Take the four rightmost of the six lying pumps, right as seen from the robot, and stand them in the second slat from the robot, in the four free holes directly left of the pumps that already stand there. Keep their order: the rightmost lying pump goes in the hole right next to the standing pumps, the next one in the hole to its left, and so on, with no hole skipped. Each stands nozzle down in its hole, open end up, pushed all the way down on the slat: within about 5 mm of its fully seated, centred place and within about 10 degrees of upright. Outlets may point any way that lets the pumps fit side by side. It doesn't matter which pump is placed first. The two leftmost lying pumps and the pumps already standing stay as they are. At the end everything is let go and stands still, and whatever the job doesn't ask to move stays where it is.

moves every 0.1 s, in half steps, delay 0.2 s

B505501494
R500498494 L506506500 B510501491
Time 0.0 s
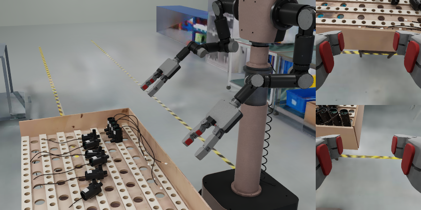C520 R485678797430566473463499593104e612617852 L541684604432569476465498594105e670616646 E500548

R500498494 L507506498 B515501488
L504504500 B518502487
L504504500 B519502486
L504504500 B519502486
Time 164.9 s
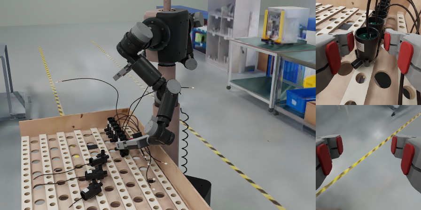C520 R433678886430565529538499593106e555642843 L461708670447541574582502558066e519623634 E500548

hold
L499500498500500500474
L499500498500500500478
L500500500500500500507
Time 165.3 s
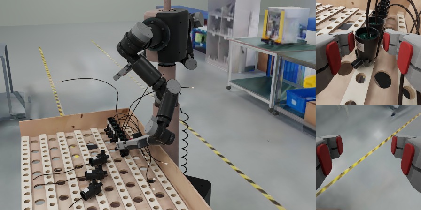C520 R433678886430565529538499593106e555642843 L461708670447541574582502558055e519623634 E500548

hold
hold
hold
L499500498500500500510
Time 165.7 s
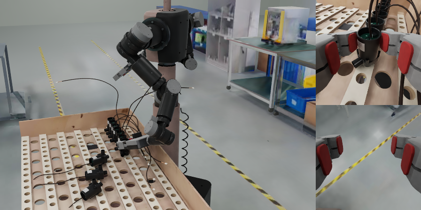C520 R433678886430565529538499593106e555642843 L461708670447541574582502558040e519623634 E500548

hold
L502500499500514500500
L503500501500528500507
L500500500499534498500
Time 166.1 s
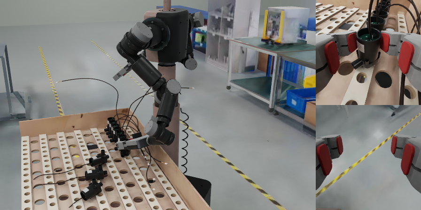C520 R433678886430565529538499593106e555642843 L461708669448542575582502556042e518623633 E500548

L500500500499536498500
L500500500500536500500
L500500500500534500500
L499500503500534500500
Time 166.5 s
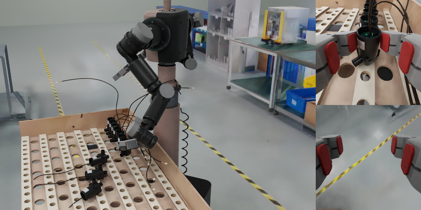C520 R432678885430565529537499593106e555642843 L462708669468543585594501535042e510625623 E500548

L499498503500536500500
L498498501500536500500
L500500500499534498500
L500500500499534498500
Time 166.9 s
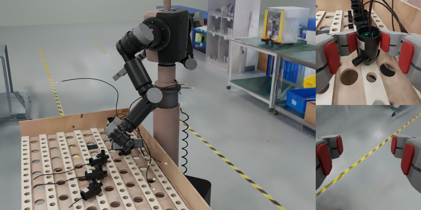C520 R432678885430565529537499593106e555642843 L462708669490542590599501510042e497627615 E500548

L501500502500534500500
L499498503500534500500
L499498503500536500500
L498500501498520501500
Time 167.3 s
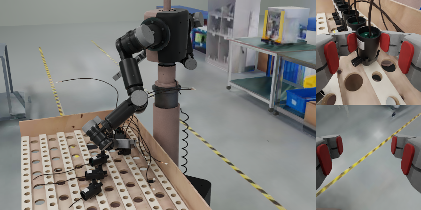C520 R432678885430565529537499593106e555642843 L463708670513542590599501485042e482627610 E500548

hold
hold
hold
hold
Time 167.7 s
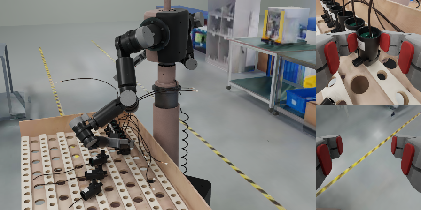C520 R433678886430565529538499592106e555642843 L462708670525543587596500472042e473627610 E500548

L499500498500500500529
L500500500500500500529
L500500500500500500509
hold
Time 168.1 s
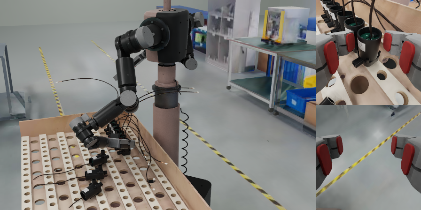C520 R433678886430565529538499592106e555642843 L462708670525543587596500472064e473627610 E500548

hold
hold
hold
hold
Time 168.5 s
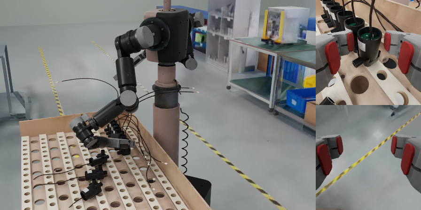C520 R433678886430565529538499592106e555642843 L462708670525543587596501472067e473627610 E500548

hold
hold
hold
hold
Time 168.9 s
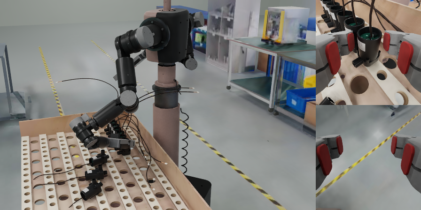C520 R433678886430565529538499592106e555642843 L462708670525543587596500472067e473627610 E500548

hold
hold
hold
hold
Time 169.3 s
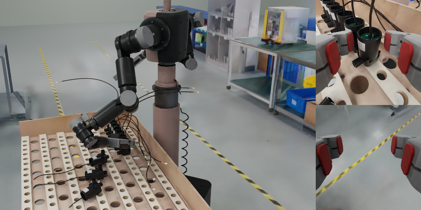C520 R433678886430565529538499592106e555642843 L462708670525543587596500472068e473627610 E500548

hold
hold
hold
hold
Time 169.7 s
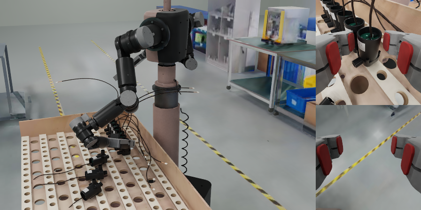C520 R433678886430565529538499592106e555642843 L462708670525543587596500472067e473627610 E500548

hold
hold
hold
hold
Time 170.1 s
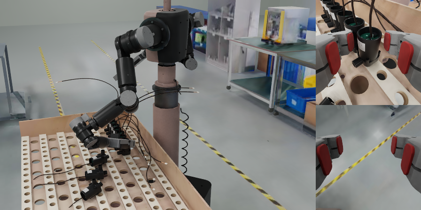C520 R433678886430565529538499592106e555642843 L462708670525543587596500472069e473627610 E500548

hold
hold
hold
hold
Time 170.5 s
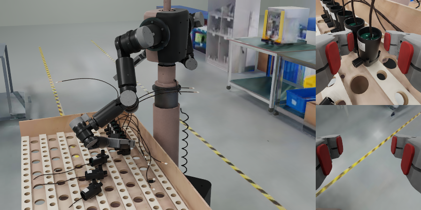C520 R433678886430565529538499592106e555642843 L462708670525543587596500472067e473627610 E500548

hold
hold
hold
hold
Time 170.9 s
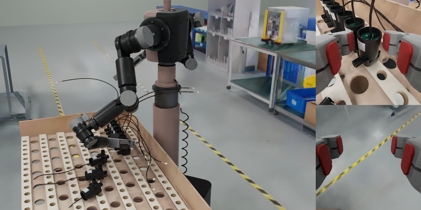C520 R433678886430565529538499592106e555642843 L462708670525543587596500472067e473627610 E500548

hold
hold
hold
hold
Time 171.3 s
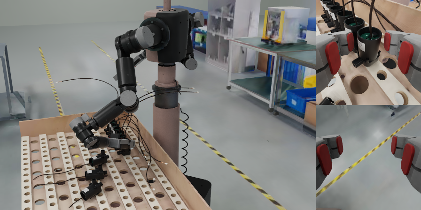C520 R433678886430565529538499592106e555642843 L462708670525543587596500472068e473627610 E500548

hold
hold
hold
hold
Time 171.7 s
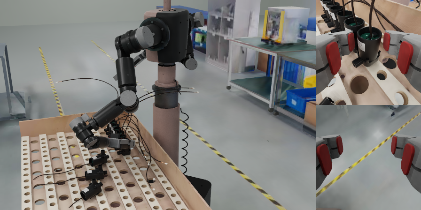C520 R433678886430565529538499592106e555642843 L462708670525543587596500472067e473627610 E500548

hold
hold
L498488496
L497476493
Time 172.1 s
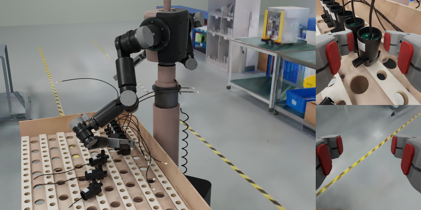C520 R433678886430565529538499592106e555642843 L462708670525543587596500472068e473627610 E500548

L496474491
L495474489
L493476488496494491500
L492478486492488482500
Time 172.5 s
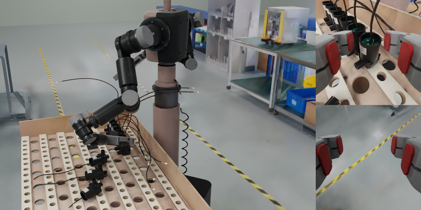C520 R433678886430565529538499592106e555642843 L461703669525543587596501472067e475627609 E500548

L493480488492490482500
L490480487489488479500
L487480486487484475500
L493488490492490486500
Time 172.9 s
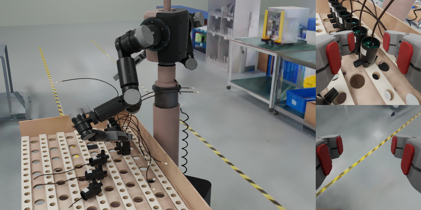C520 R433678886430565529538499593106e555642843 L459699667524545586597487480067e477625607 E500548

L491490489491490484500
L487488486485484476500
L485488485484482474500
L487488484484482474500
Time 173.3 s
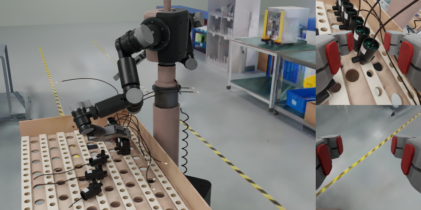C520 R433678886430565529538499593106e555642843 L457696664523548585595470491069e479624606 E500548

L486490482483480475500
L485492485482480477500
L485492485482482477500
L485492485483482475500e500500500
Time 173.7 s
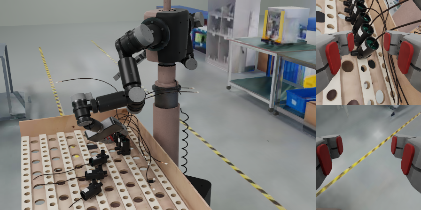C520 R433678886430565529538499593106e555642843 L454693661521554581587452510067e482623605 E500548

L485494485481480476500e499502503
L483496486482480477500
L485496485482482477500
L486498487480480478500
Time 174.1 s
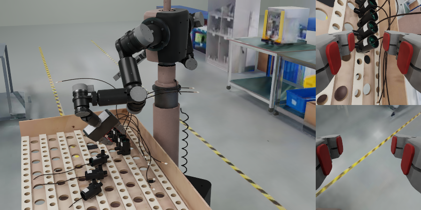C520 R433678886430565529538499593106e555642843 L451692657520562576574439530067e483622604 E500548

L486498487480480478500
L485498485480480478500
L483498486481480480500
L484500487481480480500
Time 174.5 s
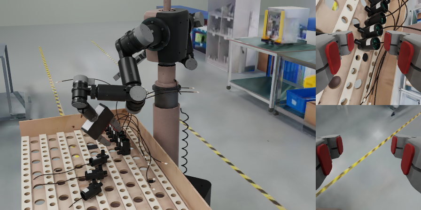C520 R433678886430565529538499593106e555642843 L447691655520569570557434549069e482621603 E500548

L486500487481480480500
L486500487481480480500
L483502486479478481500
L483502486479478481500
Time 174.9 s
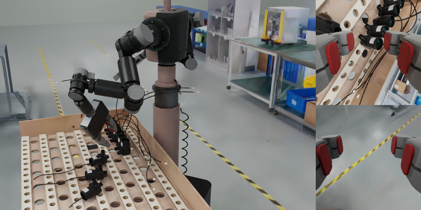C520 R433678886430565529538499593106e555642843 L445691652521575562536435566067e480620601 E500548

L484502487481478480500
L484502487481478480500
L486502487479476483500
L486502487479476483500e476500500
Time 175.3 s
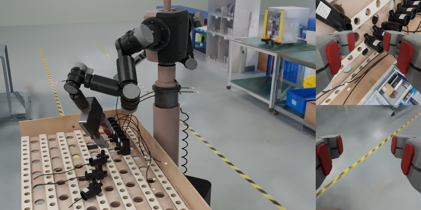C520 R433678886430565529538499593106e555642843 L441692649523581554514442580067e476618600 E500548

L484504487481476482500e470498502
L480504489482476484500
L483506486480476485500
L483506486480476483500
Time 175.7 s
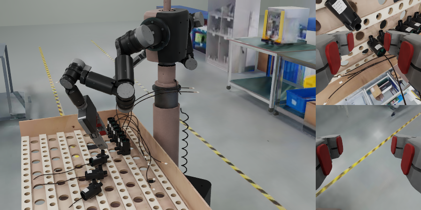C520 R433678886430565529538499593106e555642843 L438693646525585546490455589068e470617599 E500548

L483506486481476482500
L481506486482474484500
L480508485483474486500
L480510485483474486500
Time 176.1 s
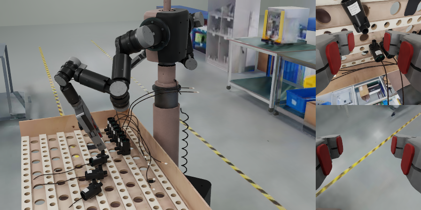C520 R433678886430565529538499593106e555642843 L434694643528588539468471590067e463615598 E500548

L481510486483474486500
L484508487486476488500
L487506490490482491500
L490508491492486492500
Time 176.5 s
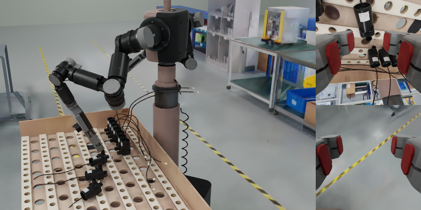C520 R433678886430565529538499593106e555642843 L430696640531589533449486585068e458612598 E500548

L490510491493488494500
L488508492493488494500
L490508491495490493500
L491506493496490495500
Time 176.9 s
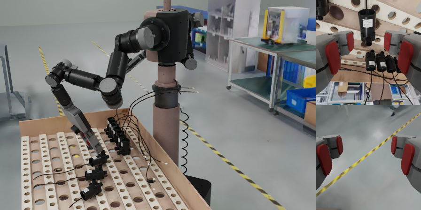C520 R433678886430565529538499593106e555642843 L428698638532589531439494579068e454611598 E500548

L494504496497494497500
L497506497
L497508499
L497508499
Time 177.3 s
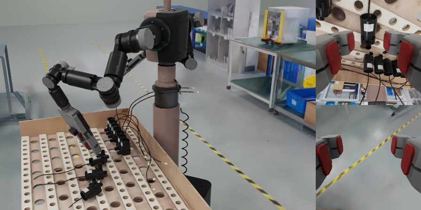C520 R433678886430565529538499593106e555642843 L426699637533589531435498576067e452611599 E500548

L497506499
L497506497
L497506497
L499506498
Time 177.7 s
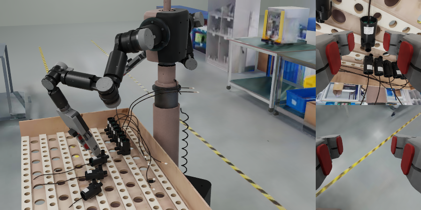C520 R433678886430565529538499593106e555642843 L426701636533589530435498576068e451611599 E500548

L500504500
L497504499
L497504499
L497504499e501508506
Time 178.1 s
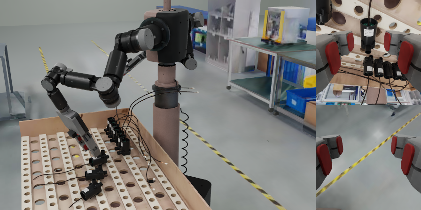C520 R433678886430565529538499593106e555642843 L425702636533590530435498576067e451611599 E500548

L499504498
L498504501
L498504501
L497504499
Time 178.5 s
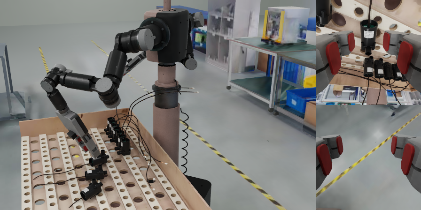C520 R433678886430565529538499593106e555642843 L425703635533590530435498576067e451611600 E500548

L499504498
L499504498
hold
hold
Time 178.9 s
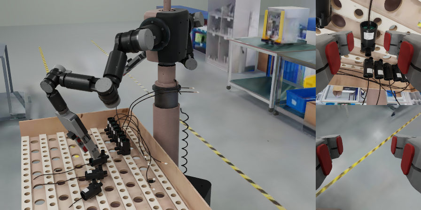C520 R433678886430565529538499593106e555642843 L424704635533590530435498576069e450612600 E500548

hold
hold
hold
hold
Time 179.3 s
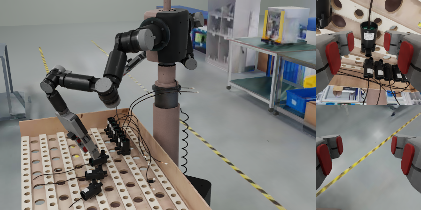C520 R433678886430565529538499593106e555642843 L424704635533590530435498576067e450612600 E500548

hold
hold
hold
hold
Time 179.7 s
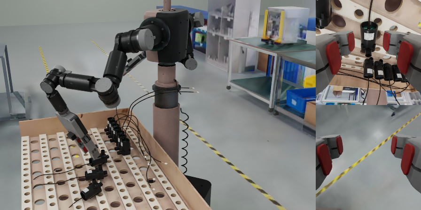C520 R433678886430565529538499593106e555642843 L424704635533590530435498576067e450612600 E500548

hold
hold
hold
hold
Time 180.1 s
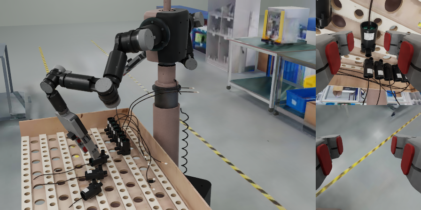C520 R433678886430565529538499593106e555642843 L424704635533590530435498576068e450612600 E500548

hold
hold
hold
hold
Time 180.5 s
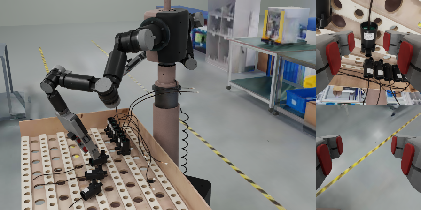C520 R433678886430565529538499593106e555642843 L424704635533590530435498576067e450612600 E500548

hold
hold
hold
hold
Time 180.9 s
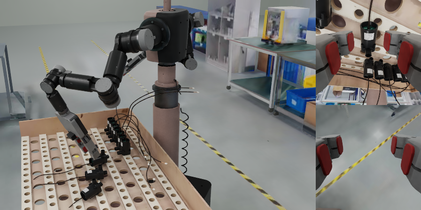C520 R433678886430565529538499593106e555642843 L424704635533590530435498576068e450612600 E500548

hold
hold
hold
hold
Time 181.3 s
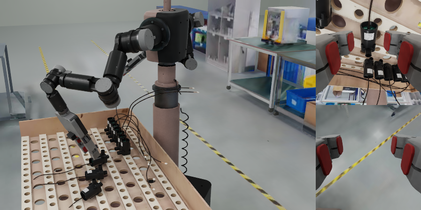C520 R433678886430565529538499593106e555642843 L424704635533590530435498576067e450612600 E500548

hold
hold
hold
hold
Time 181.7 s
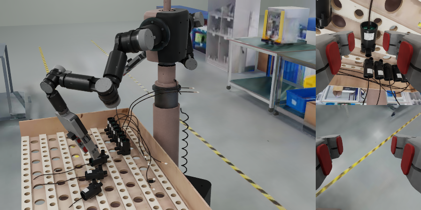C520 R433678886430565529538499593106e555642843 L424704635533590530435498576067e450612600 E500548

hold
L502512506
L506522508499502498500
L508522509
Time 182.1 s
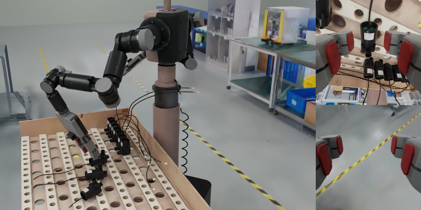C520 R433678886430565529538499593106e555642843 L424705635533590530435498576068e450612600 E500548

L506520508497502499500
L507518506
L507518506
L505516507
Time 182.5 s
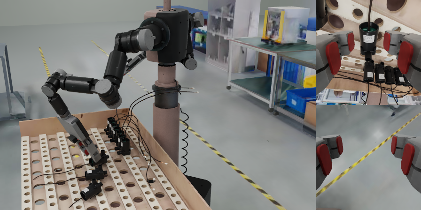C520 R433678886430565529538499593106e555642843 L426709636534590529435500576067e450613601 E500548

L506514504
L505512502499500498500
L504512505
L502508504
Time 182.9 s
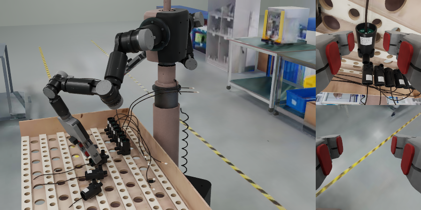C520 R433678886430565529538499593106e555642843 L426712638534590529436500576068e451615602 E500548

L503508501
L503508503
L503508503
L503506503
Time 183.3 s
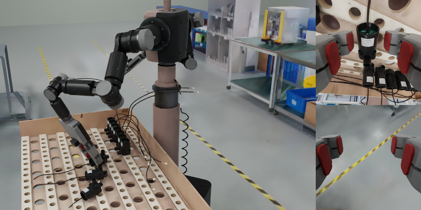C520 R433678886430565529538499593106e555642843 L427714638534590528436500577067e451615603 E500548

L501506502
L501506502
L503504501
L503504501
